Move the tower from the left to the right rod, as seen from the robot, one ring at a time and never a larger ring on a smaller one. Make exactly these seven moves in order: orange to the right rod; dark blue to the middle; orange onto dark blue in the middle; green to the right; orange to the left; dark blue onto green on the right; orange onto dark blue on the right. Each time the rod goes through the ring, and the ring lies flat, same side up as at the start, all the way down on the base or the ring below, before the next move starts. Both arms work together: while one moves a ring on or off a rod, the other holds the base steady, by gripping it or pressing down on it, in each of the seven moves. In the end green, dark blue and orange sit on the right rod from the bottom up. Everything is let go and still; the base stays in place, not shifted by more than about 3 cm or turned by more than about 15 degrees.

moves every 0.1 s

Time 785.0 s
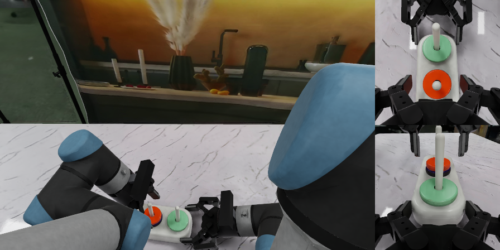C545 R499679326410542513514499599083 L480667329543590495487501401075

L497511498
L498506498
L499503498
L499502498
hold
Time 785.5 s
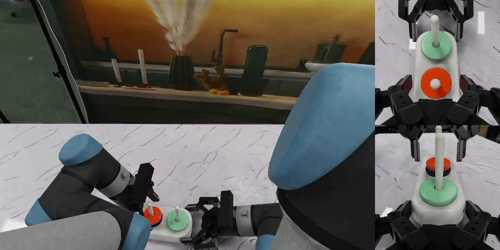C545 R499679326410542513514499599083 L479670328543590495487501401075

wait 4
L500499501
L500498502499499500500
L500498502
L500498502
L500497502500499500460
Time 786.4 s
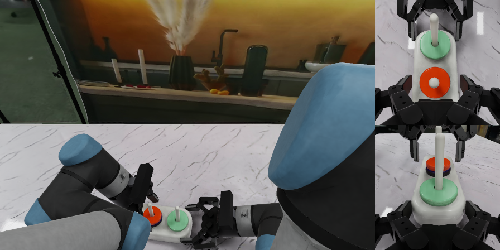C545 R499679326410542513514499599083 L479670328543590494487500401075

L500497502500500500460
L500497502500500500460
L500497502
L500497501500500500460
L500497501501500500460
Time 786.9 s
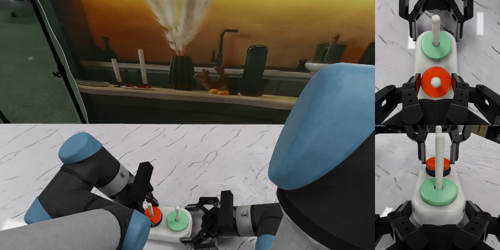C545 R499679326410542513514499599083 L479669328543590494487499401048

L500491500501500500460
L500485500501500500460
L500467500500500500460
L501451500
L501437500
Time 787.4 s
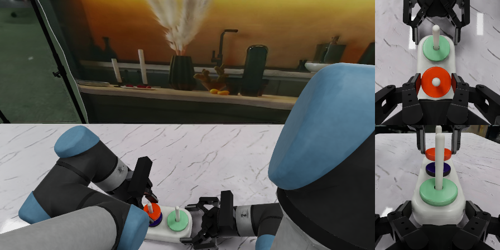C545 R499679326410542513514499599083 L479662328543590494487499401048

L501429500
L500436500
L500446500
L495464500
L489479501
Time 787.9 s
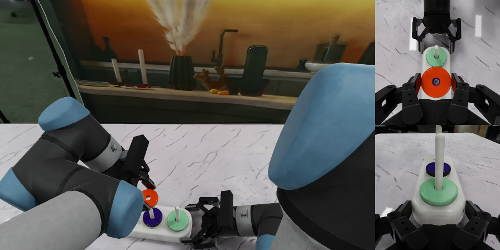C545 R499679326410542513514499599083 L479645328543590494488499401048

L473492503
L458500505
L449506506
L445510506
L456515505
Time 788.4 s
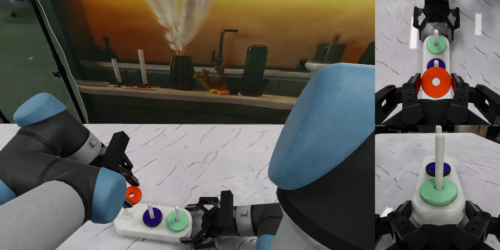C545 R499679326410542513514499599083 L467644330543590494488500401048

L468519504
L480516502
L489512501
L495509500
L498506499
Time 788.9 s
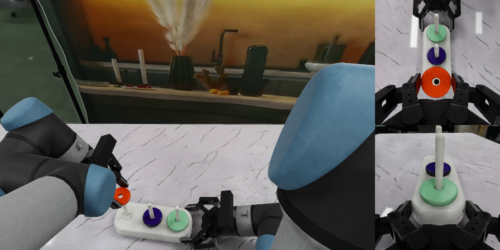C545 R499679326410542513514499599083 L461648331543590494488500401048

L499505499
L499504499
L500504499
L500503499
hold
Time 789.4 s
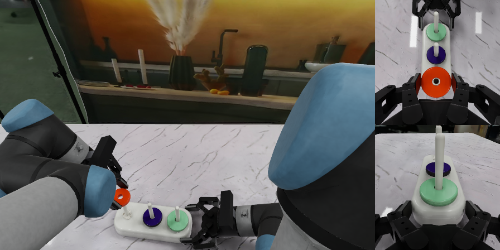C545 R499679326410542513514499599083 L460649331543590494487499401048

hold
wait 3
L500503500
L501506500
L501508500
L501508500
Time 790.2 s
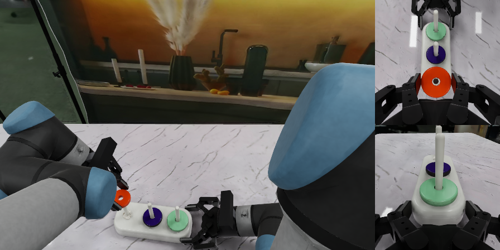C545 R499679326410542513514499599083 L460650330543590494487499401048

L500507500
L500507500
L500509500
L500512500
L500522499
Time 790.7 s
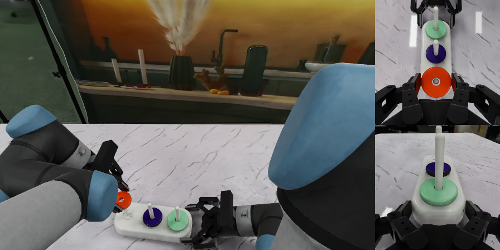C545 R499679326410542513514499599083 L460653330543590494487499401048

L500532499
L500544499
L500553499
L500551500
L501546501
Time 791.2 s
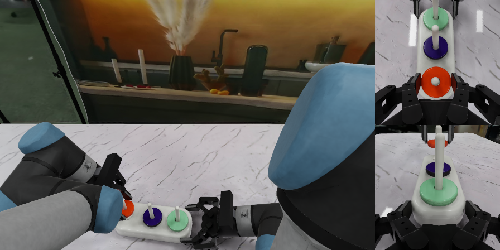C545 R499679326410542513514499599083 L460665330543590494487500401048

L501533501
L501521500
L500511500500500500522
L500504500500500500522
L500501500500500500522
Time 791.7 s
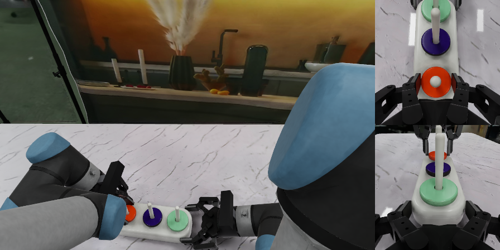C545 R499679326410542513514499599083 L461671331543590494487500401049

L500500500500500500522
L500500500500500500519
L500500500500500500505
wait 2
L500494500
L500488500
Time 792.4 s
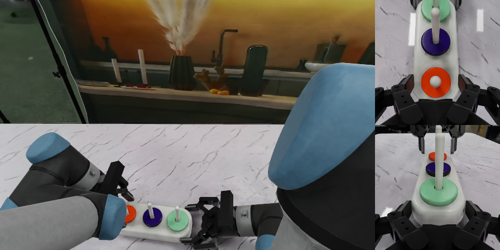C545 R499679326410542513514499599083 L461671330543590494487499401069

L500471500
L501456501
L510451500
L520451499
L538463497
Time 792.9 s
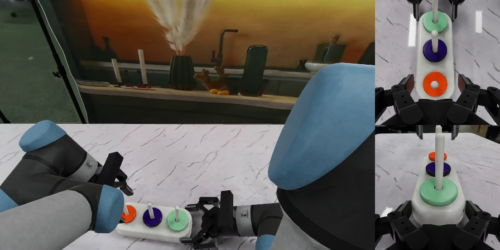C545 R499679326410542513514499599083 L462661330543590493487499401069

L553475495
L554495495
L551511495
L536531496
L523546497
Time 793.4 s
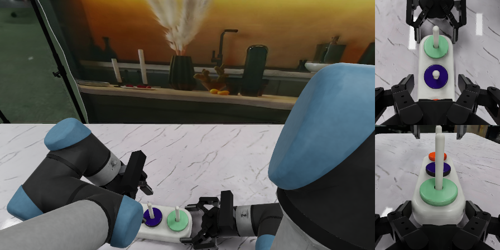C545 R499679326410542513514499599083 L477660329543590494487499401069

L513546498
L506542499
L503530500
L501519500
L500510500
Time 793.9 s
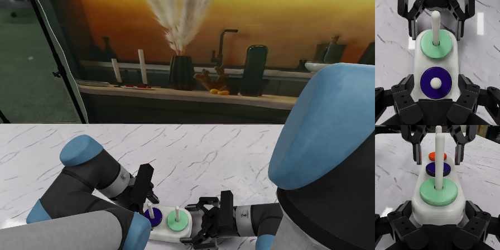C545 R499679326410542513514499599083 L479671328544590494487500401069

L500505500
L500503500
hold
hold
hold
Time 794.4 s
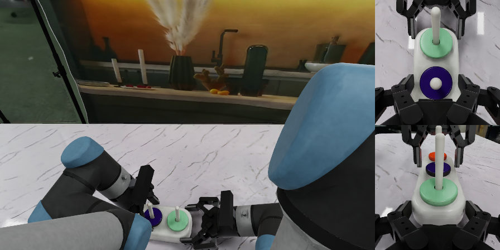C545 R499679326410542513514499599083 L479672328543590494487500401069

hold
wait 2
L500498500500500500460
L500498500500500500460
L500498500500500500460
L500498500
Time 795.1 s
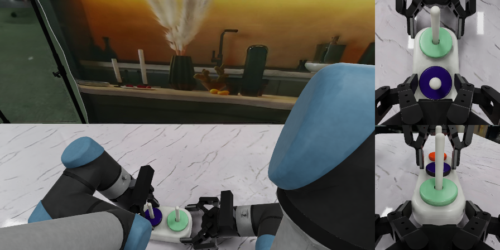C545 R499679326410542513514499599083 L479672328543590494487499401055

L500497501501500500460
L500496501501500500460
L500492501500500500460
L500487501500500500460
L500474500
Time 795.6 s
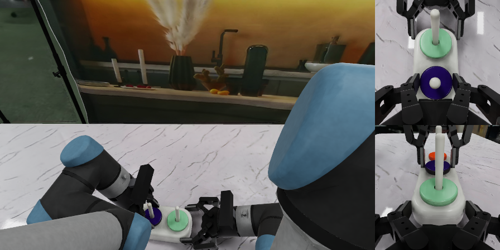C545 R499679326410542513514499599083 L479671328543590494487499401051

L500461501
L500448501
L501438501
L501434501
L501433501
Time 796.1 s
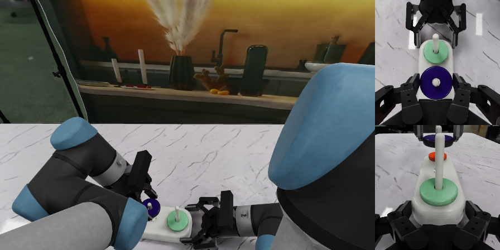C545 R499679326410542513514499599083 L479656328543590494487499401051

L500444501
L500455501
L506470500
L511482499
L527493497
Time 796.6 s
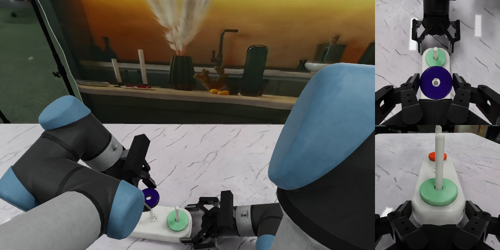C545 R499679326410542513514499599083 L480644328543590494487499401051

L541499495
L550505494
L554510493
L543515494
L531519495
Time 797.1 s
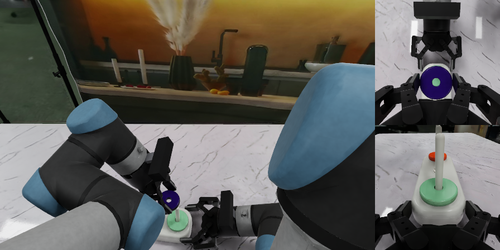C545 R499679326410542513514499599083 L493645326543590494487500401051

L519516497
L510512498
L505508499
L502505500
L501503500
